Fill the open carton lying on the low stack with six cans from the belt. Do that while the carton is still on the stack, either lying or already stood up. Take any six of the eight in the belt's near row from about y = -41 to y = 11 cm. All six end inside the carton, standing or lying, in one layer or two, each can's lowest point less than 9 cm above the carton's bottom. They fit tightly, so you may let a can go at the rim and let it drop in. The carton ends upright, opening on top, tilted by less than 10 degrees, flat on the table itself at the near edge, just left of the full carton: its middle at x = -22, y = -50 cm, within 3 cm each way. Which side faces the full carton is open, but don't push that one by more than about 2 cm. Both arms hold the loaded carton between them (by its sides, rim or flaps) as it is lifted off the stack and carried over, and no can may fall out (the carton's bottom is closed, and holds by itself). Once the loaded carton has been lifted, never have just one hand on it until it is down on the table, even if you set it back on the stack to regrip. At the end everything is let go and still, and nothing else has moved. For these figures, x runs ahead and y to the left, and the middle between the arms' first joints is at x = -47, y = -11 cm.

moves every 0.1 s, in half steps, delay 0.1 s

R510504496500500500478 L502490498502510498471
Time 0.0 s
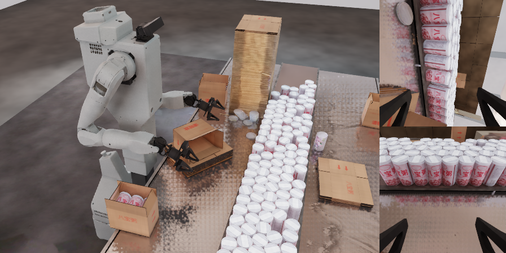C535 R509794584587536468466499406089e362784642 L551790701589533470531406489089e396783727

R518512491500500500478 L506478500504518494471
R539522479500498496489 L512458500506538488483e547514642
R557532470 L518440503509552482500e573514677
R567536463498498496500 L516434491511566480500e591510687
R543518476 L514442491511558480500e584506655
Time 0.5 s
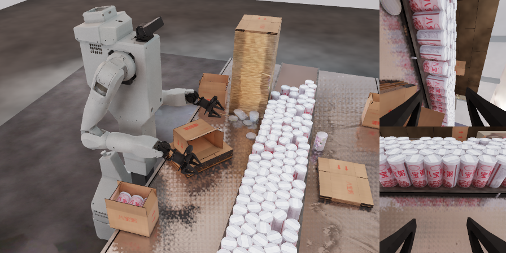C535 R516799580588535469467499406066e367787639 L552786699584530454525405483058e401785739

R543520476500498496500 L511436480511570478500e606500658
R553530472500498494500 L504444460513580475500e626490663
R567544461 L500450442513588471500e653478674
R573534459498498494500 L495454426515596469500e679464679
R573528461498498492500 L491458414515604469500e707448678
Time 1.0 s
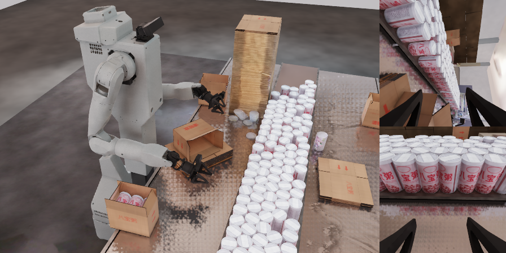C535 R529807573590532469468500405066e380790633 L554776693564523427503404473058e417785762

R571532459498498494500 L486460404517612467500e739434669
R569538461500498496500 L486458400519620465500e766420656
R569534461500498494500 L482460399521628463500e802390653
R569532463498498494500 L482460399523632461500e840348649
R557526470 L478468407526638459500e866308640
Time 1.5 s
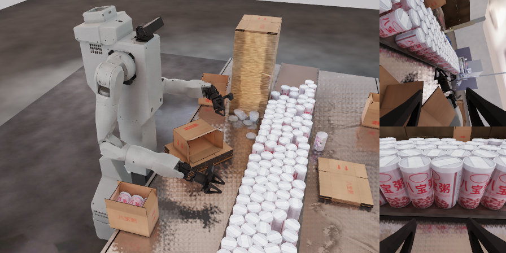C535 R545815563592526470469500405066e396793625 L552771677530518406477406475058e441781779

R543520476500500496500 L475476415528644459500e887274615
R524510489 L469488429532652457500e894250585
R512504500 L464502441536662453500e896236551
R504504502 L458514454540672450500e901224515
R502506502 L455526464546684446500e903212479
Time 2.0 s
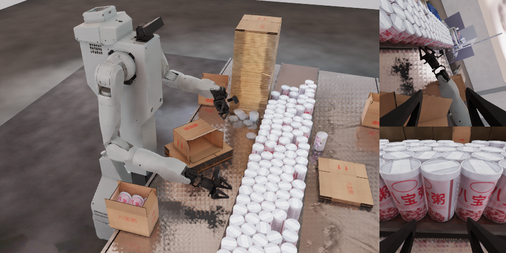C535 R553817558592523470469500405066e404793621 L547765659496516401455412488058e470773785

R500506504 L453536474550698440500e908200441
R500506504 L451544482556712434500e909190402
R500504502 L450554488559726428500e909176360
L448562496563740420500e907162320
L448570500567754411500e904148277
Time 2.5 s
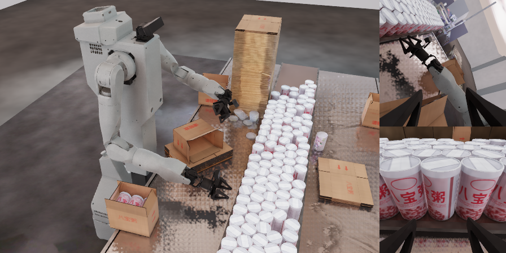C535 R553818558592524470469500405066e404793621 L541763647475516404446416500058e488766783

L448576504570770403500e896134233
L450584510572784397500e885128195
L450590514576798389500e869122158
L459594526576796387500e849120149
L465598537578796383500e831118139
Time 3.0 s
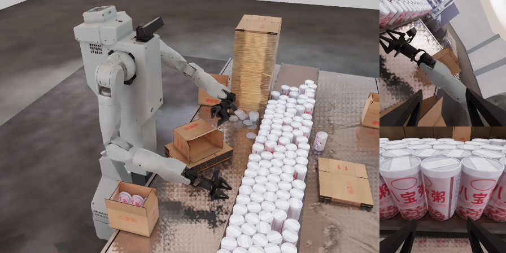C535 R553818558592524470469500405066e404793621 L535761636458516411441420513058e503757778

L476600553578786385500e807132148
L487600567578776385500e785146159
L497600578578768387500e762162170
L505600592578758389500e740178183
L518602605578748389500e719194198
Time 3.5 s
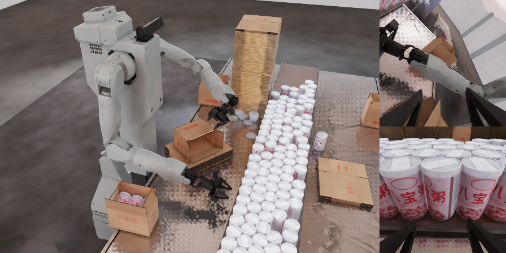C535 R553818558592524470469500405066e404793621 L529761628442519421440424526058e517747771

L528600617576738391500e697212212
L541598627576726393500e678230227
L551596634576716395500e658248244
L559590640574702399500e639268261
L567584644572690403500e620290279
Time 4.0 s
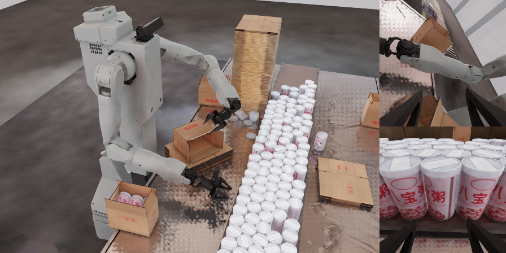C535 R553818558592524470469500405066e404793621 L523763624426526438441430541058e529735760

L575576643571674409500e601312300
L581566639567656415500e583336321
L583552629563636426500e564360345
L584534611556610438500e549386374
L575514581546578452500e532414407
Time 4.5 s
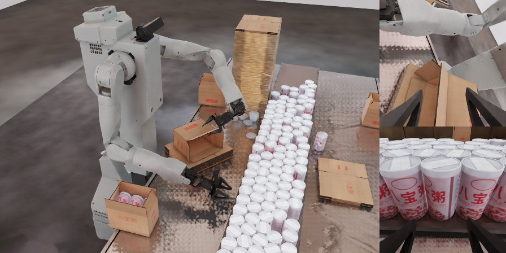C535 R553818558592524470469500405066e404793621 L524774636418557493451438562058e540719743

L558494548529544469500e518444443
L526484507508514488500
L502492500
L498506508
L498504506
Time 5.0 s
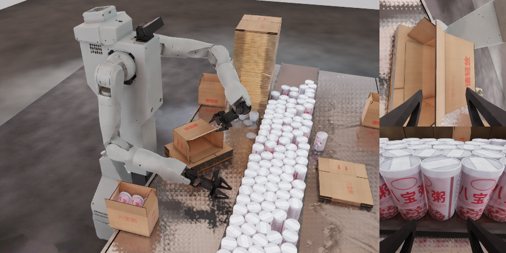C535 R553818558592524470469500405066e404793621 L532773641428568516455437563058e543709733

hold
hold
hold
hold
hold
hold
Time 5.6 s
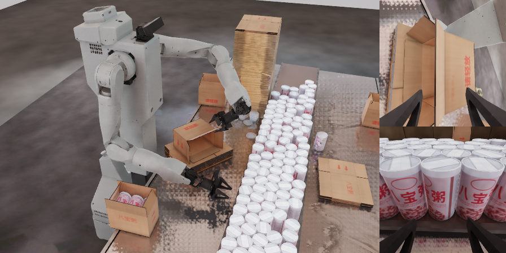C535 R553818558592524470469500405066e405793621 L532773641428567516455436563058e543710733

hold
R510500498 L496506502
R520504495 L492514504
R542506490 L482528507
R562502486 L472538511500502500500
R567500483 L467540515500504500478
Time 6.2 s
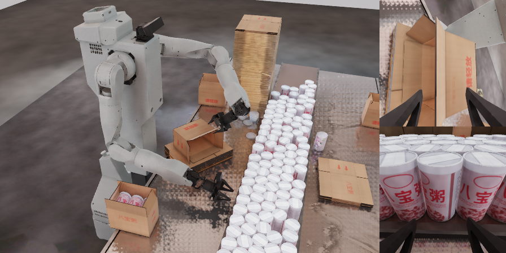C535 R557821557592525470469501405066e409792620 L530776642428567516455436563058e543712734

R563500482 L467538519500502500478
R549500484 L471530519500500500488e491530520
R538504489 L475526519e489530522
R528502493 L477524517
R524504495 L478520513
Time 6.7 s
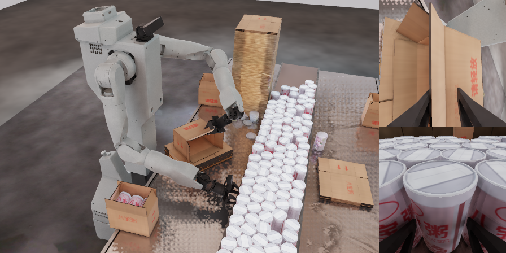C535 R569822553592524470469501405066e421790616 L523785647428567517456437564035e541717738

R520504495 L486512507502500500465
R520500495 L494504504502500500465
R516498497 L498500500500500500479
R510498498
R508496500498498500482
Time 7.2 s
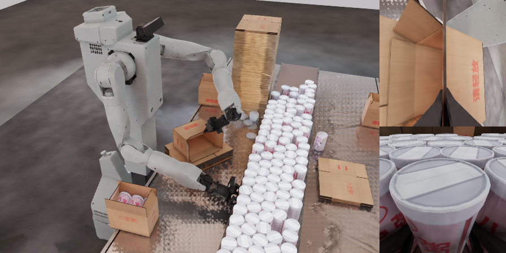C535 R572824552592524470469501405066e425789615 L520787648427567518457436563003e540719740

R506498500498498500482 L500500500
R504498500498500500488 Le496510502
R504496500498500500488 Le496510502
R502496500498500500488
R504496500
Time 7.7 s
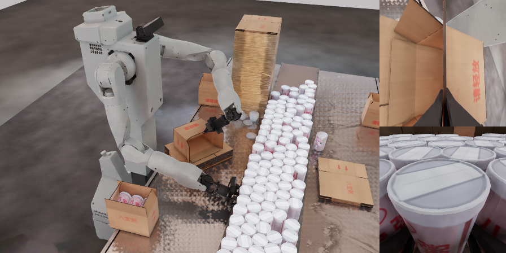C535 R573824552592524470469501405062e426789615 L521787648428567517456437564003e540720740

R502498500
hold
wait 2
R500488500 L498500502496504496497
R500480500 L496498504492508494497
R494462502 L492496508480516489497
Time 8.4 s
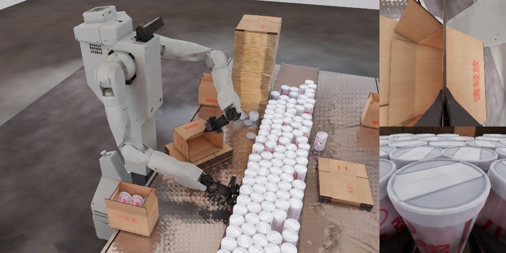C535 R573824553592526470469500405062e425790615 L519787648429568518457438566003e540720742

R488438504 L492492510471522483497
R468420511498498496490 L491492514465526481498
R451412518498496494490 L491492514465528483498
R432426547498480492490 L493494516463528485498
R421452571500466496490 L495494516461526485498e482514557
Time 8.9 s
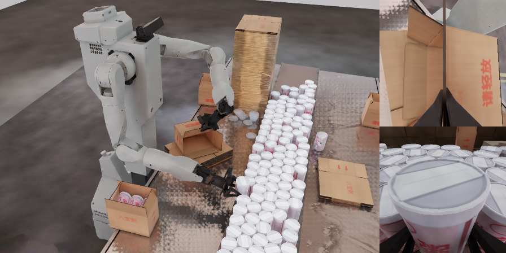C535 R565809560594525476476500403062e413791615 L516785651443581511468466588003e539719751

R417474589500452498490 L495494518461526487498e478520563
R420488603500442498490 L489500522464526493498
R424488609498436498490 L487506527464526495498
R430476609498436494490 L491502522462526495498
R432470607498436494490 L497500520462526495498
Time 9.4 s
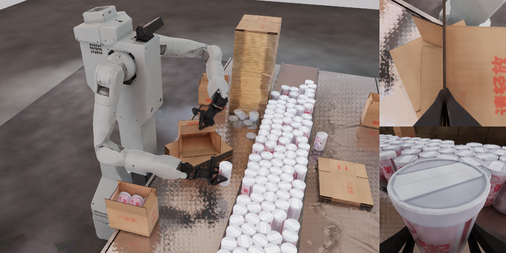C535 R545808589592527528529501404062e392789605 L514785655450586493489502599003e534721765

R432474607500436496490 L497502520462526497497e466522557
R432476607500436496490 L497504520462526499498e464526555
R434474607500436494490 L493510522462526503498
R438474604502440494490 L493512524468522505498
R446470598502442494490 L499508518472518503498
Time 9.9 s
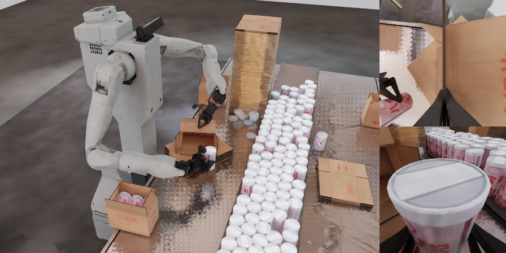C535 R528808617565527571574502432062e385785592 L513785659447582478510533594003e528724777

R465468571502458494490 L498506512484512501497
R484470541502474494490 L500506508494506500498
R500474510504490494490 L502504504
R502480502504496496490
R504484498
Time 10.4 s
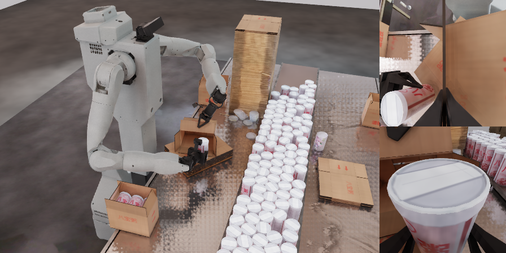C535 R519806631542526587590501456062e388783587 L513785660444578472516543589003e525725781

R504484498
R504484500
R504484498
R502486498
R502490500
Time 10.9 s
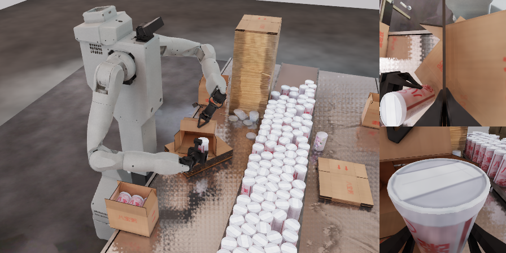C535 R520804631543525587590501456062e388783587 L513785660444578472516543589003e525725781

R502494500
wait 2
R504504506
R509508514500498500490 L500500500
R515520529500494500490
R522528543500492500490
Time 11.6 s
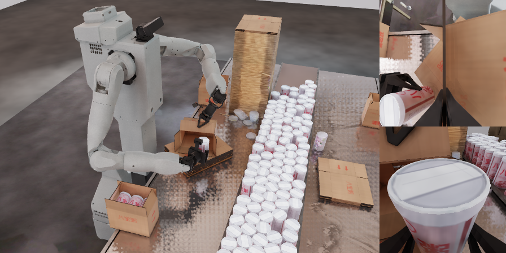C535 R521805632542525587590500456062e390784588 L513785660444578472516543589003e525725781

R522528553500494500490
R520524557500494500490
R514518558
R512512556
R510504554
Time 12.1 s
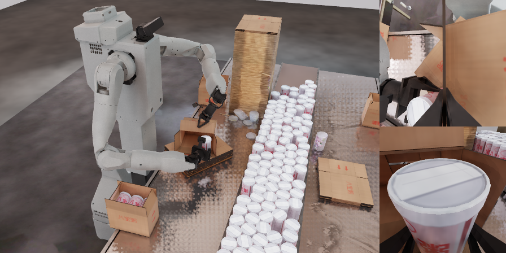C535 R525811644538525589592501461062e396786593 L513785660444578472516543589003e525725781

R506504558
R508502556
R508500554
R510500552
R508502550
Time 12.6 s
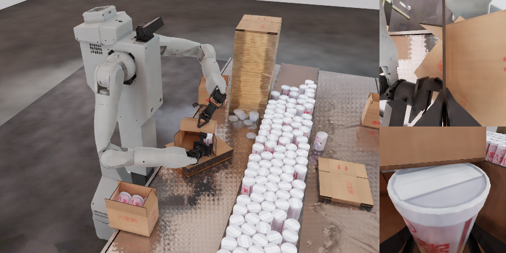C535 R527811656538525589592501460062e398788599 L513785660444578472517543589003e525725781

R508500546
R508502544
R507502532
R505500522
R502502512500500500514
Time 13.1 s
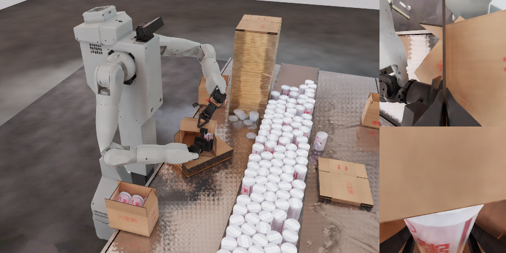C535 R528811666537524589592501461062e400790603 L513785660444578472517543589003e525725781

R502504506498500500508
R498502498498500500505
R494504488
R482500461
R472500437
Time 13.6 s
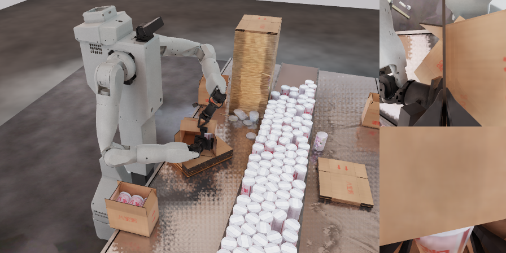C535 R528807665538522590592499462069e399789602 L513785660444578472517543589003e525725781

R462502407496502504500
R454506398496504506500
R476516387494514506507
R498526384494522506507
R526536381498532506500
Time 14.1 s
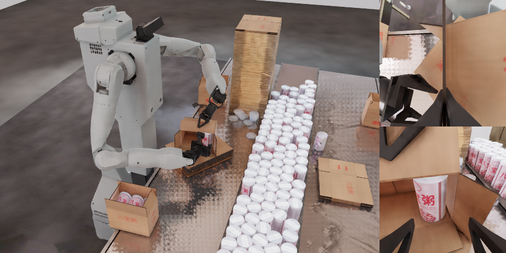C535 R525802641544522587589498455073e393786593 L513785660444578472517543589003e525725781

R543544378498538506500
R551552378498542506500
R553548380498542506500
R554546382500542506500
R555546380500542506500
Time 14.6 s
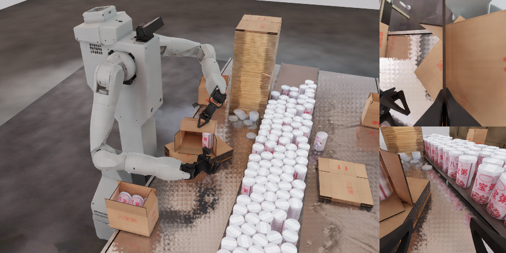C535 R540809605574523563565499424075e394786593 L513785660444578472517543589003e525725781

R559540378500542504500
R559538378500540504500
R558540386500538504500
R554540390498538506500
R539532422498528506500
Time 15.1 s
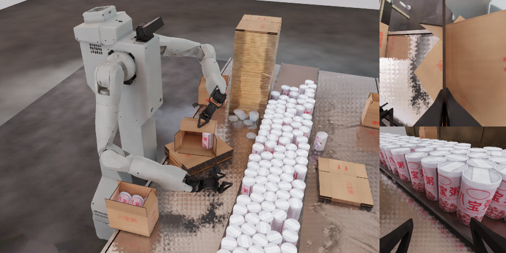C535 R555814573592522532532500405075e404787595 L513785660444578472517543589003e525725781

R524528453498516506500
R507528482498506506500
R498528498
R494524502
R492524502
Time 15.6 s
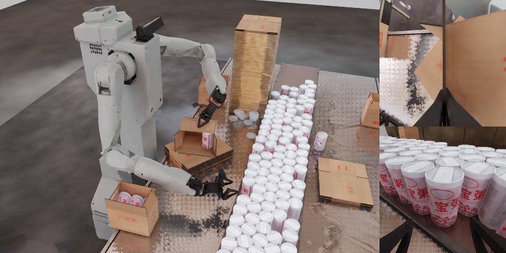C535 R560814566594522525526500403075e409787596 L513785660444578472517543589003e525725781

R492526502
R494520502
R496510502
R498504502
hold
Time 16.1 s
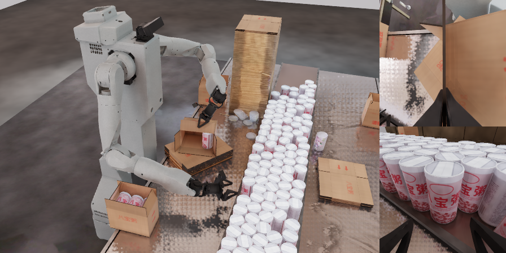C535 R559817566594524525525500403075e410787596 L513785660444578472517543589003e525725781

R498504500
hold
R510506504
R524508505
R548512506
R573506513
R579500513
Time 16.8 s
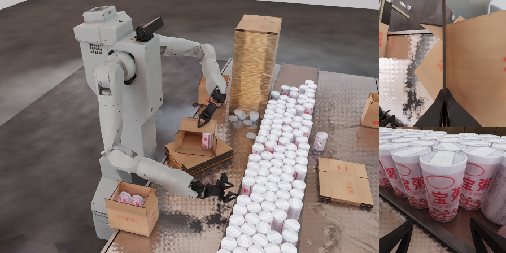C535 R565822567594526524525500403075e415787597 L513785660444578472517543589003e525725781

R573496513
R556500510
R546502508
R532500505
R522498501
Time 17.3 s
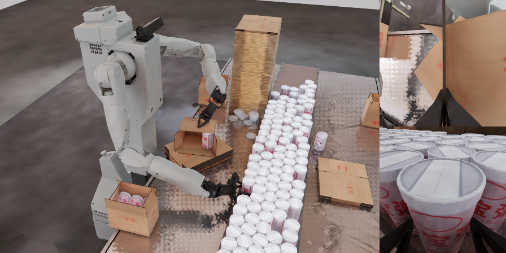C535 R577823570594525524525500403075e428785598 L513785660444578472517543589003e525725781

R512494500500500498474
R508496502500500498474
R506496502500500498486
R506494502500500498487
R504486502500500498487
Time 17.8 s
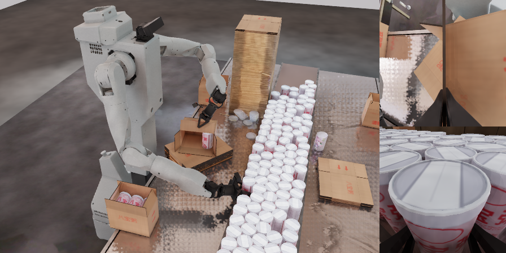C535 R579824570594525524525500403062e429785598 L513785660444578472517543589003e525725781

R502476500500500498487
R494456498
R490432496
R468414497500496494490
R448408492500494492490
R425424515500484492490
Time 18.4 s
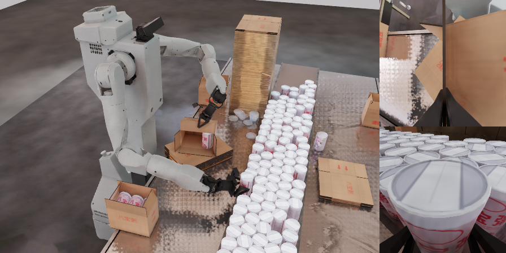C535 R574815572593527525526501403062e423786597 L513785660444578472517543589003e525725781

R410450543500474496490
R407470588500460498490
R410478615500452496490
R413478625500448496490
R417470623502450494490
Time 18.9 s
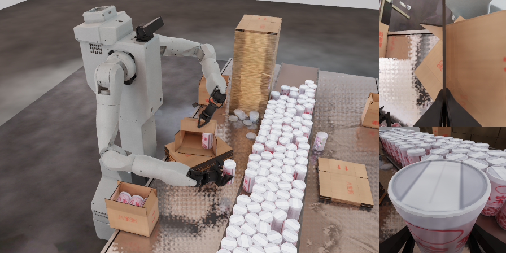C535 R549809594578528556558502419062e403786592 L513785660444578472517543589003e525725781

R416468617502450494490
R416470611502450494490
R420474609502452494490
R424474607502454494490
R445474580504466496490
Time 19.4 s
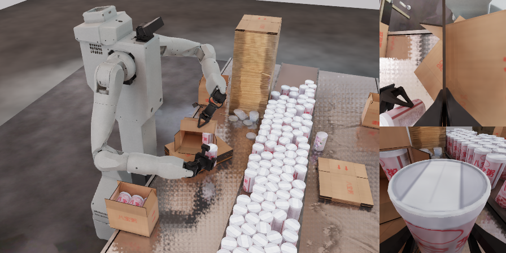C535 R529807621550527583585502448062e395784588 L513785660444578472517543589003e525725781

R464476551502478496490
R491478516502492494490
R500480502502496494490
R504484498
R504484498
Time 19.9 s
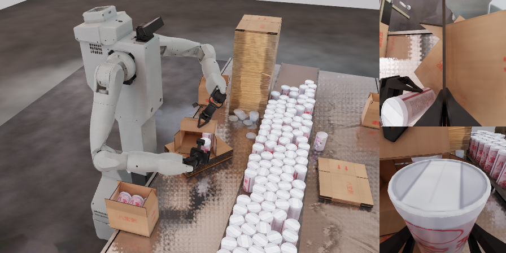C535 R522806631538526589592502460062e393784587 L513785660444578472517543589003e525725781

R504482500
R504482500
R504484500
R504488500
R502492498
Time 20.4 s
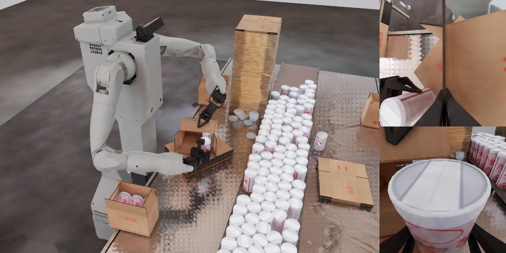C535 R523804631538525589592501461062e394784587 L513785660444578472517543589003e525725781

hold
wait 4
R500506508
R503512516
R505524534
R508534548
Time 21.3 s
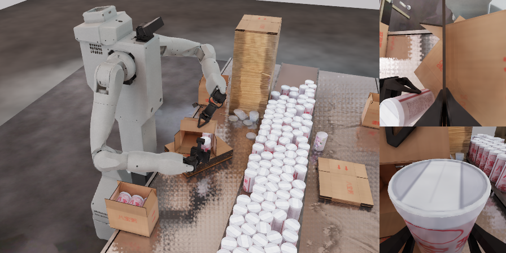C535 R523805632538525589592500461062e394784588 L513785660444578472517543589003e525725781

R506534560
R506530562
R506522560
R508516556
R508510556
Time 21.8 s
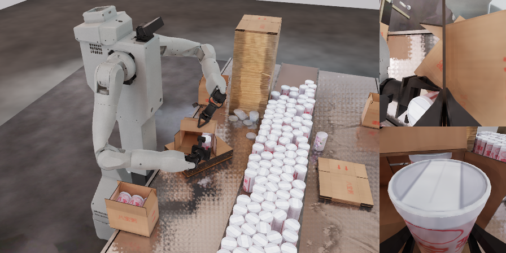C535 R525811647538525589592500461062e396787595 L513785660444578472517543589003e525725781

R506506560
R506504556
R506502556
R506504558
R508504556
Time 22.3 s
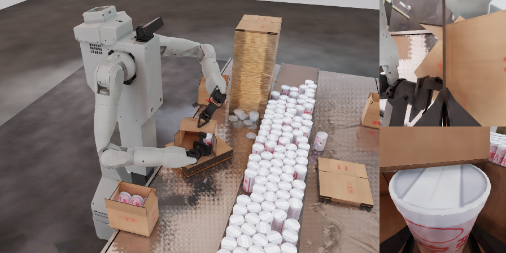C535 R527811658539525589592500460062e398789601 L513785660444578472517543589003e525725781

R508502552
R508504548
R505504536
R503502526
R501504516500498502514
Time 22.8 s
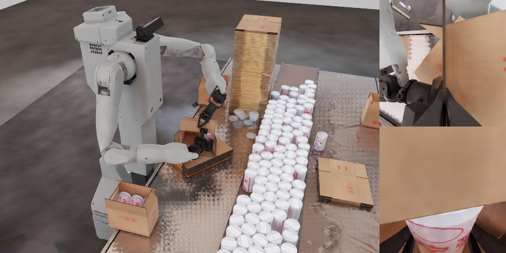C535 R528811666538524589592500461062e400790605 L513785660444578472517543589003e525725781

R502504512500498502508
R498502500500500500505
R494504488
R481498463
R468500435
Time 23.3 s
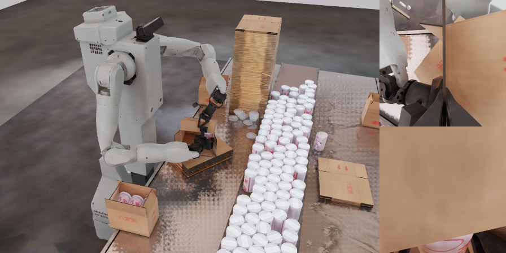C535 R529807667537521590592499462069e400790604 L513785660444578472516543589003e525725781

R460506401494502504500
R456510392494504506500
R486520384494518506506
R516530383496530506506
R550540386498540506500
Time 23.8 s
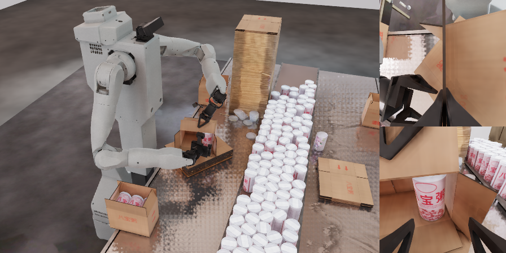C535 R526802640546522586589498454072e393787595 L513785660444578472516543589003e525725781

R568550385498546506500
R576554387498550506500
R578550389498550506500
R580548389500550506500
R582546385500548506500
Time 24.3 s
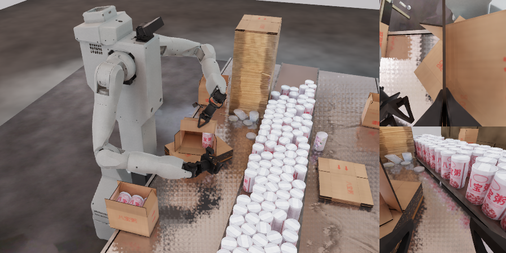C535 R544809610577522559561499421074e396788598 L513785660444578472516543589003e525725781

R580544387498546506500
R576544395498546506500
R555536428500534504500
R536534459500520506500
R513530483498508506500
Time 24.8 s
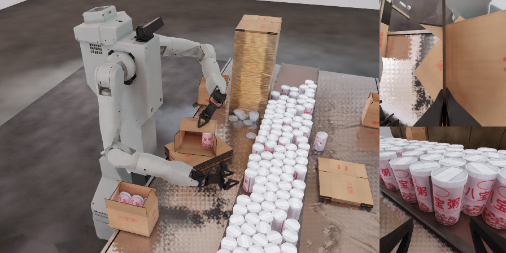C535 R563814582594521526527500404074e409790604 L513785660444578472516543589003e525725781

R500524498498502506500
R494526504498500506500
R494526504496500506500
R494526504496500506500
R492524502498500506500
R494518502
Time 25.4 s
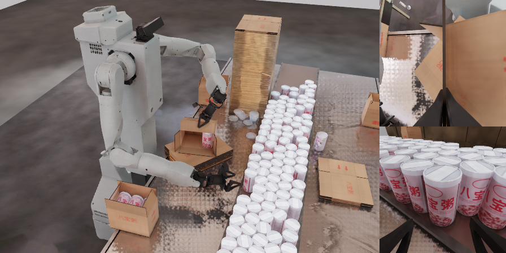C535 R565816581594523524525500403074e411790604 L513785660444578472516543589003e525725781

R496512504
R498506502
hold
hold
R510506504
R522510505
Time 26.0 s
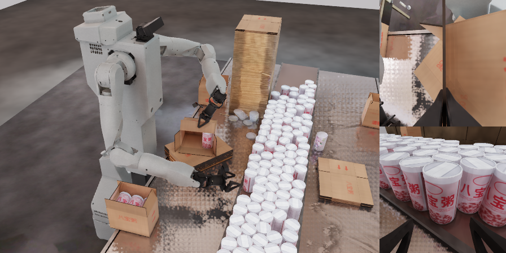C535 R564817581594524524525500403074e413789605 L513785660444578472516543589003e525725781

R546516512
R571506517
R577498515
R571498515
R556500510
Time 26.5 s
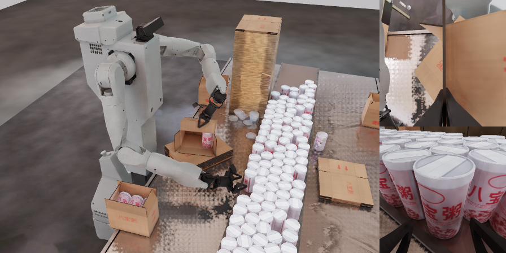C535 R577822585594524524525501403074e424788606 L513785660444578472516543589003e525725781

R546504508
R532498505
R520496503
R512496500498500498474
R508494502498500498474
